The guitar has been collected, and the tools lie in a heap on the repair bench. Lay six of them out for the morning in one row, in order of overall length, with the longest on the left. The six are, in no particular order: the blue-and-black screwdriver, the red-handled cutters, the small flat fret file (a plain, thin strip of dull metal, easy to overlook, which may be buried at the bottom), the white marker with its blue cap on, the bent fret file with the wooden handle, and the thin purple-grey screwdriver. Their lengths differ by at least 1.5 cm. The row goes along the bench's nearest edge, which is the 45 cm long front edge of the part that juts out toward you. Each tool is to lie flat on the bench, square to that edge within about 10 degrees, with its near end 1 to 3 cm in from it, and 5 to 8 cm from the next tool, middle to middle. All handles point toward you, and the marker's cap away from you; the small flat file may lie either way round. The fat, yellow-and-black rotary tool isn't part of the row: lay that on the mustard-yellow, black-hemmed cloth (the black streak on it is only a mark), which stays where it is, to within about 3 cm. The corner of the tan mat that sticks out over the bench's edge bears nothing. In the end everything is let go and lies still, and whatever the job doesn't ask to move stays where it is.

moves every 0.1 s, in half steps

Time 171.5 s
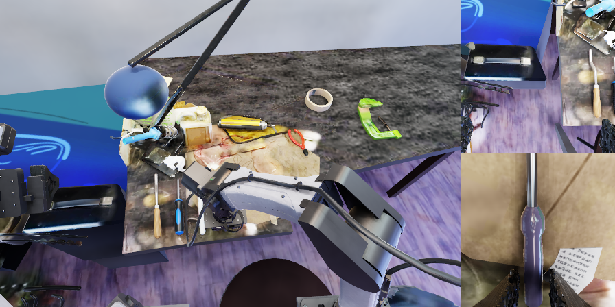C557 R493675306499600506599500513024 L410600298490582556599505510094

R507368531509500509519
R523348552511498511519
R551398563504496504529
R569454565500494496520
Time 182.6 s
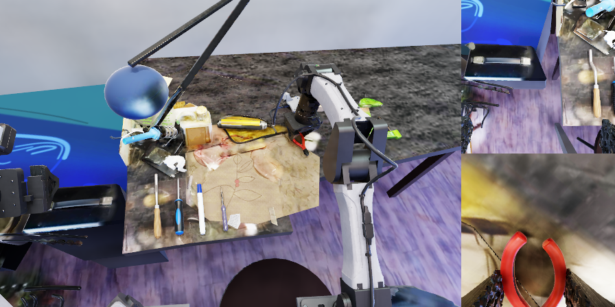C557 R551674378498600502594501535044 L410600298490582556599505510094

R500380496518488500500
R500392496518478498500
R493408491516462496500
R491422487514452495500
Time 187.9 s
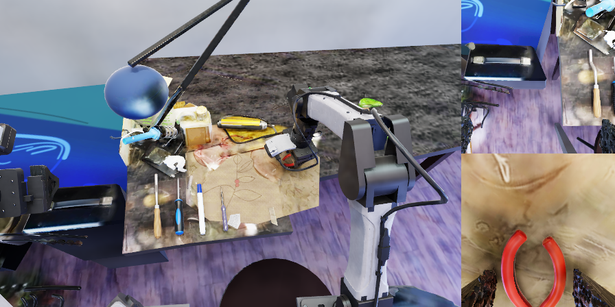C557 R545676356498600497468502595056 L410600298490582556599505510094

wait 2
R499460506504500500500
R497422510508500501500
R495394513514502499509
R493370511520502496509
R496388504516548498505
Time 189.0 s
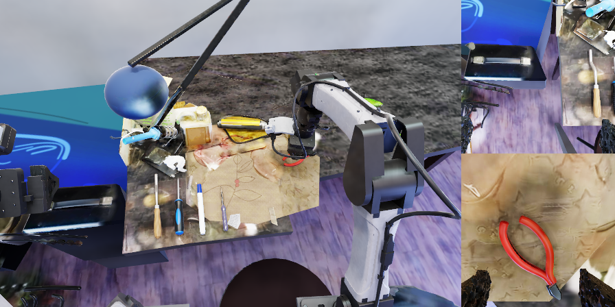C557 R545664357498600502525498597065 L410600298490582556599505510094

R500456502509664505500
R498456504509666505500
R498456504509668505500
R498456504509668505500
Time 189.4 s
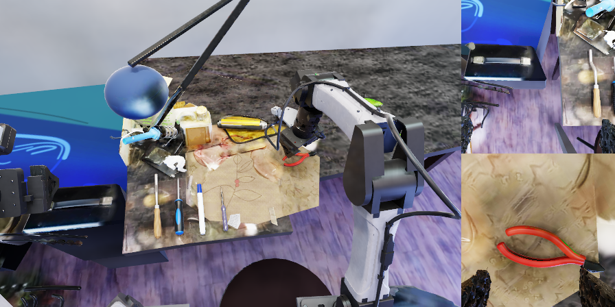C557 R545664357499600503585499552065 L410600298490582556599505510094

R499456506511668505500
R499456508511668505500
R499456508511668505500
R497456508511668505500
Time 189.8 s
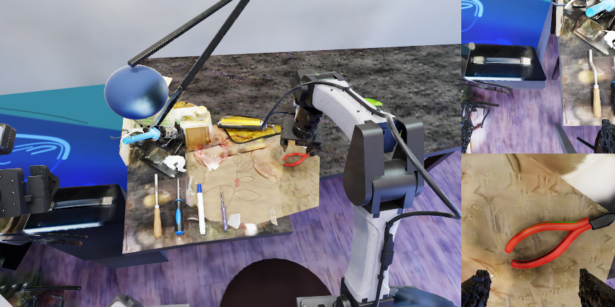C557 R546664357500600502597500476065 L410600298490582556599505510094

R499456508511668505500
R499456508511668505500
R499456508511668505500
R499472506508624503500
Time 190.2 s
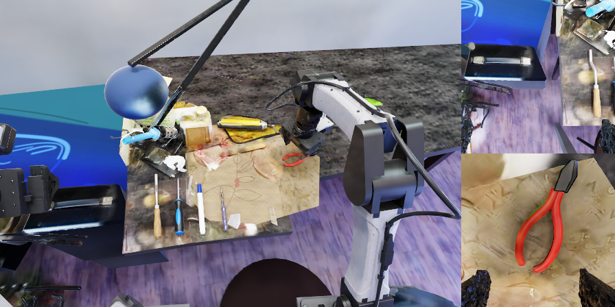C557 R546664357501600501553501415065 L410600298490582556599505510094

R500486504506578499500
R500496502504542498500
R500502500502524498500
R502508500500514498500
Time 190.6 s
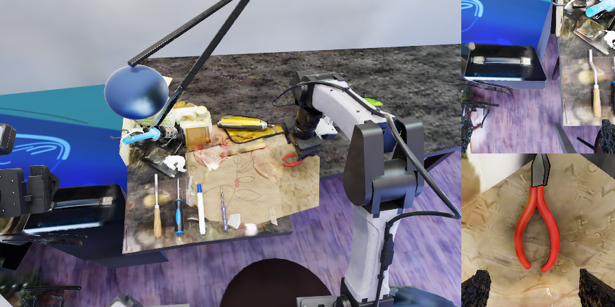C557 R546665356501600501533500406065 L410600298490582556599505510094

R502510500500508498500
R502514500500506498500
R504520498
R504522500498506498500
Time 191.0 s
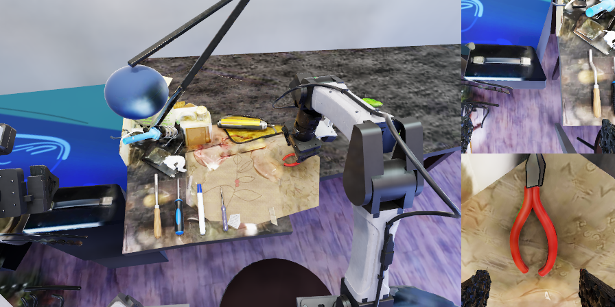C557 R546667356502600500532499405065 L410600298490582556599505510094

R504520500
R502512504
R502506504
R500502504
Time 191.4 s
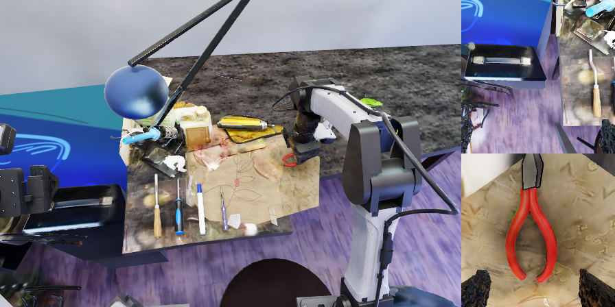C557 R546669355502600499532498405065 L410600298490582556599505510094

hold
hold
hold
hold
hold
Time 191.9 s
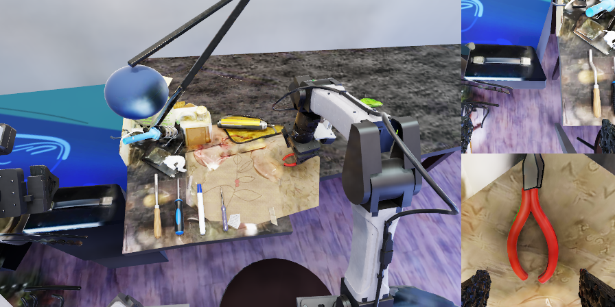C557 R546669356502600499531499405065 L410600298490582556599505510094

hold
hold
R502506502500498500500
R504512502500494500500
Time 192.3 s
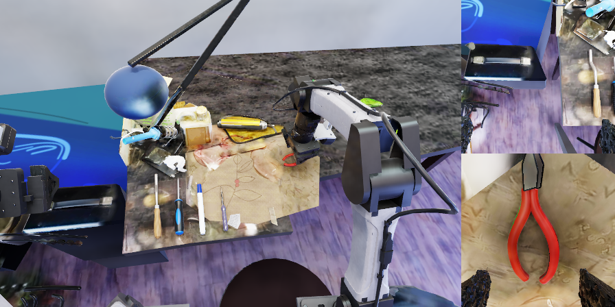C557 R546669356502600499530499404065 L410600298490582556599505510094

R502514502500494500500
R500516500500492500500
R500516502500492500500
R500514502500490500500
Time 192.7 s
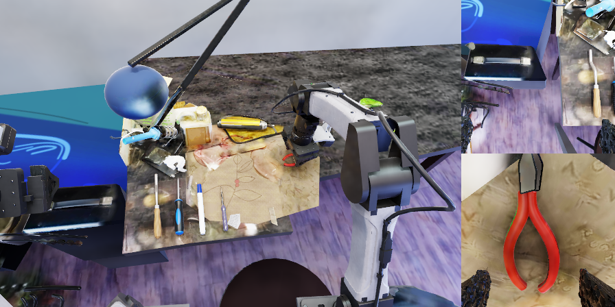C557 R546672356502600499530498405065 L410600298490582556599505510094

R500514504500492500500
R500516502500492500500
R500514502500492500500
R500514500502494500500
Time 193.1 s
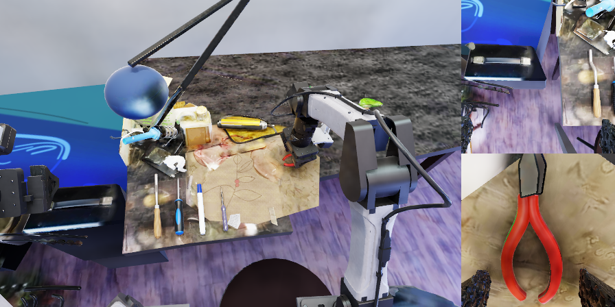C557 R546674356502600498531498405065 L410600298490582556599505510094

R498516502502494500500
R500514502502494500500
R500510504
R500512502500494500500
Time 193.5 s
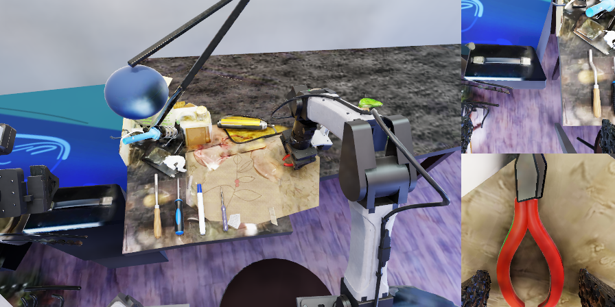C557 R547676355502600499531498405065 L410600298490582556599505510094

R500516498498494500500
R500500500500500500500
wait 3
R500500500500500500495
R500500500500500500495
R500500500500500500490
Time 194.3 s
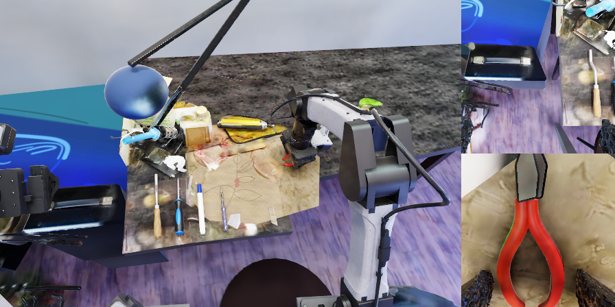C557 R547676356502600499531498405059 L410600298490582556599505510094

R500500500500500500490
R500500500500500500490
R500500500500500500490
R500500500500500500490
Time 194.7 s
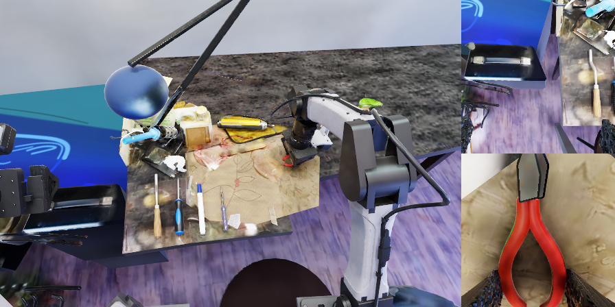C557 R547676356502600499531499405045 L410600298490582556599505510094

R500500498500498500490
R500500498498498500490
R502500498498500500495
R502500498498500500495
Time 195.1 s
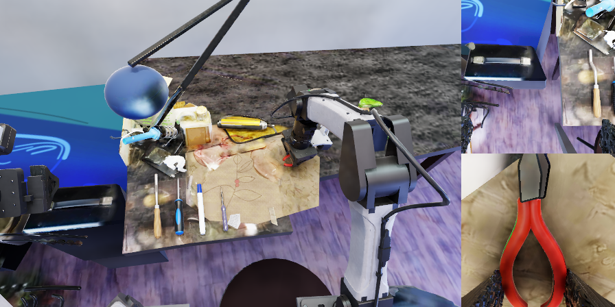C557 R547676356502600499531499405044 L410600298490582556599505510094

R500500498498498500495
R498500498498498500505
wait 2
R498462504504500500500
R499422510508500501500
R491388507510494501500
R484356504514488503500
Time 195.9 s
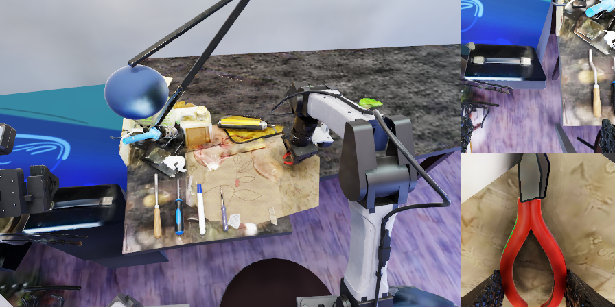C557 R546672357502600499531499405044 L410600298490582556599505510094

R471370475512472501500
R458392444506458501500
R450428427504446500500
R451460419500442498500
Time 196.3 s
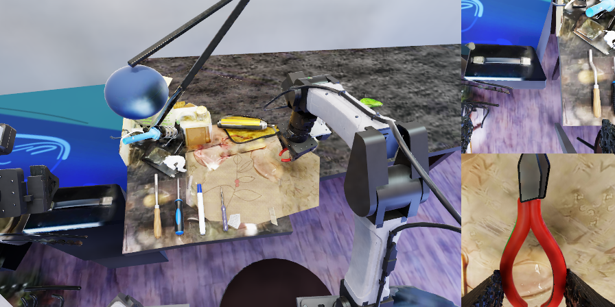C557 R540662350501600501547500412044 L410600298490582556599505510094

R454472424502442500500
R454468440508442501500
R451460451515442505500
R447456455519442506500
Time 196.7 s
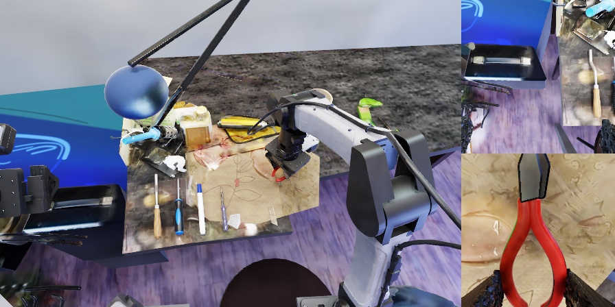C557 R533663337503600497569496428044 L410600298490582556599505510094

R447458455517442506500
R447460455517442506500
R447464455515442507500
R449466451515442509500
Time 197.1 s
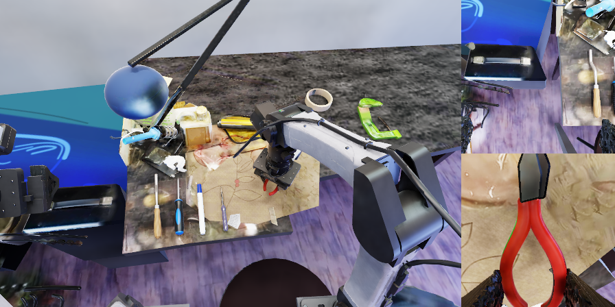C557 R525663327503600498586497450044 L410600298490582556599505510094

R449466451515442509500
R447466451515442509500
R445466453513442509500
R445470453513442509500
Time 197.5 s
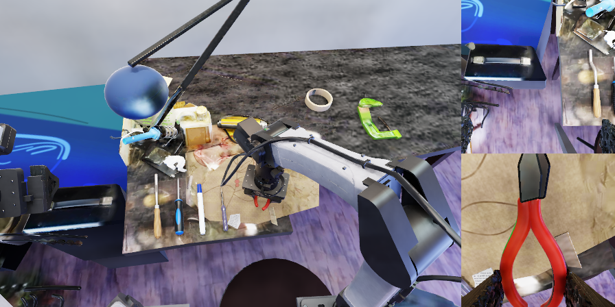C557 R518662317502600499597498475044 L410600298490582556599505510094

R452480459513442509500
R458488464511442509500
R468508477509446509500
R475518489507450507500
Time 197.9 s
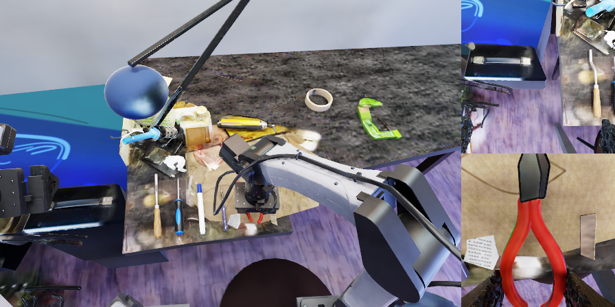C557 R513666310503600499600497501044 L410600298490582556599505510094

R480514498507462507500
R482516504507472507500
R484520506505480506500
R488526503502484504500
